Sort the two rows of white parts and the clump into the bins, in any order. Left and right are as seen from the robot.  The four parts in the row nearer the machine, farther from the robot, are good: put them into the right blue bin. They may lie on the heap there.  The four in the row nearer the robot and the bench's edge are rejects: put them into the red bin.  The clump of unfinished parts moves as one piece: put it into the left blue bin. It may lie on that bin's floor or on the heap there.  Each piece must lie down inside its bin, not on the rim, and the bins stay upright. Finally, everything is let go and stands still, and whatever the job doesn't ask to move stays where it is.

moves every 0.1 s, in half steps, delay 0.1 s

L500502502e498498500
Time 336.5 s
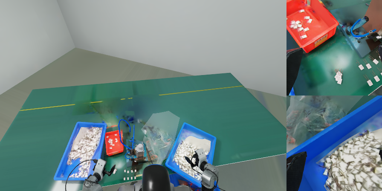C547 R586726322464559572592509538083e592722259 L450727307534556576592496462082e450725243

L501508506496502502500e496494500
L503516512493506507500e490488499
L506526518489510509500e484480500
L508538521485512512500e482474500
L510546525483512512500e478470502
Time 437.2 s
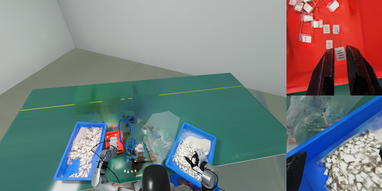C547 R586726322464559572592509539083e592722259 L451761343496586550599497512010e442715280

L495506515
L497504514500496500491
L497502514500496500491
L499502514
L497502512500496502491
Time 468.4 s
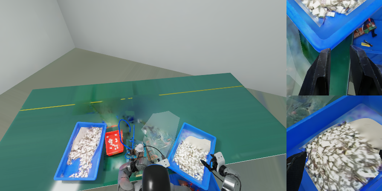C547 R609722316464559572592509538083e598701248 L548750306572566520530495405018e476731297

L481486486499506492500
L482488480497508490500
L480488484499506490500
L479488492501502492500
L481488492501502492500
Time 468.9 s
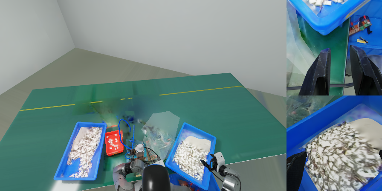C547 R609722316464559572592509538083e598701248 L541751303574565516528492404018e467730294

L479490492501502492500
L479492494501502492500
L479492494501500492500
L481490494501500492500
L481492494503500492500
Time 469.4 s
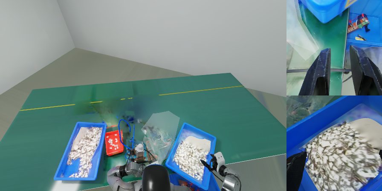C547 R609722316464559572592509538083e598701248 L534753301575565515528489405018e458729289

L480494496503498492500
L480496498503498494500
L480494500503498494500
L480496500505498493500
L480496498503496492500
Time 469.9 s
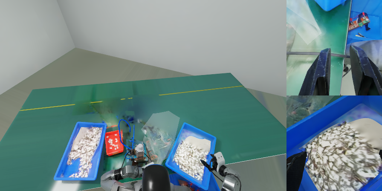C547 R609722316464559572592509538083e598701248 L527755300575564516531488406018e451726282

L480498500505494493500
L482498502505494493500e474476476
L482498504505494493500e476474478
L480502502503494494500
L482506500501492494500
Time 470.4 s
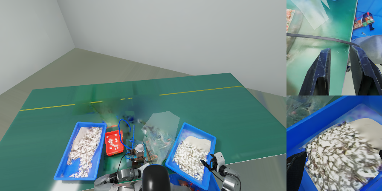C547 R609722316464559572592509538083e598701248 L520757299574563521536488408018e444721275

L480506504504492496500
L480504504504490498500
L476504506504486498500
L476504506504484498500
L475504508504482500500
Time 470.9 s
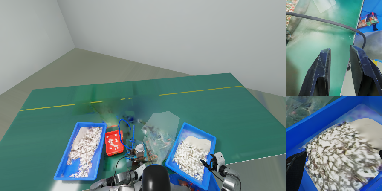C547 R609722316464559572592509538083e598701248 L514761299572564527544487411018e441717269

L477504510504484500500
L475504510502482502500
L473504509502478504500
L473502507500476504500
L475500506500476504500
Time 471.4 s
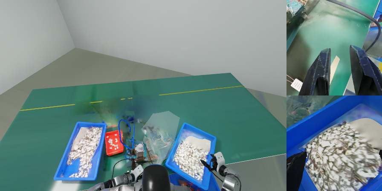C547 R609722316464559572592509538083e598701248 L507764299565567537557489419018e439714264

L476498506498474502500
L476500504498474502500
L474500503496472504500
L474498505496472504500e496486498
L474498503494470505500e496488498
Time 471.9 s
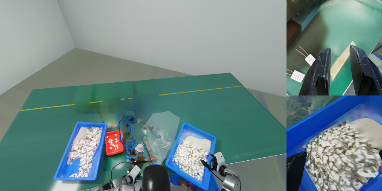C547 R609722316464559572592509538083e598701248 L500766300552571547573492432018e438712260

L474500501492468505500
L476502496490466505500
L472500499490466505500
L474500499490466505500
L474500501490468505500
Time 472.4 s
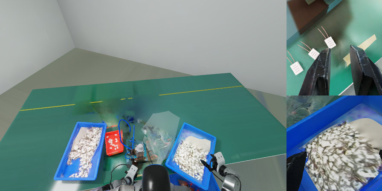C547 R609722316464559572592509538083e598701248 L492768300534577553588494452018e438710260

L484498502494476503500
L486498497492478503500
L486498497492478503500
L486498497490476501500
L486498497490478501500
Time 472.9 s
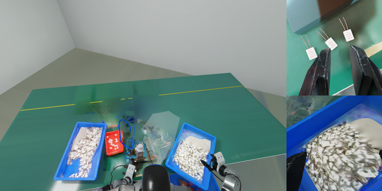C547 R609722316464559572592509538083e598701248 L487768300520582554595496470018e438711259

L488496499492478501500
L490496501494480501500
L492496501494482501500
L496496498496488500500
L496496498496488498500
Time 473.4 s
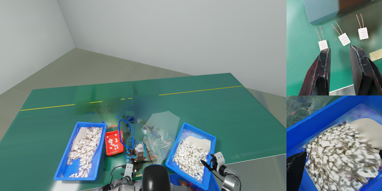C547 R609722316464559572592509538083e598701248 L483769300510585551599498485018e438712259

L496496498496488498500
L496496498496486498500
L496496498496488498500
L498496500496488498500
L498496500496490498500
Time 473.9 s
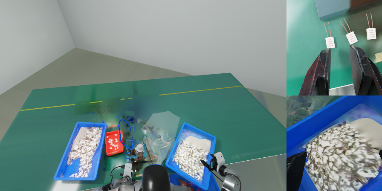C547 R609722316464559572592509538083e598701248 L481769300504587549600499493018e439713259

L496496500496490498500
L498498500496492500500
L496498502498492500500
L496498500496490500500
L492500497494488501500
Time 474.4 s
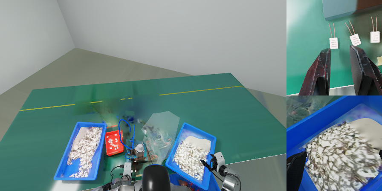C547 R609722316464559572592509538083e598701248 L480769300501589547600499500018e439713260

L492498499494488501500
L494498501496488500500
L496498500498490498500
L498498500498494498500
hold
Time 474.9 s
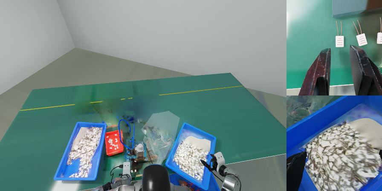C547 R609722316464559572592509538083e598701248 L478769300497590543600500507018e439714260

hold
hold
hold
L500502504
L503506508
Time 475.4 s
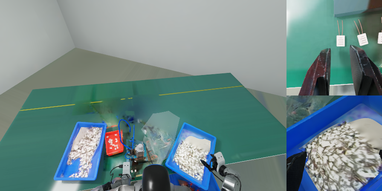C547 R609722316464559572592509538083e598701248 L478769300497590543600500508018e439714260

L501510508
L502512504
L502510502
L504508504
L502508504
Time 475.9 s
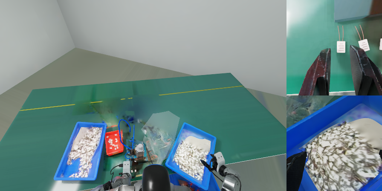C547 R609722316464559572592509538083e598701248 L478770302496590543600501508018e440715261

L502510504
L504510504
L504506502
L504506500
L504508498
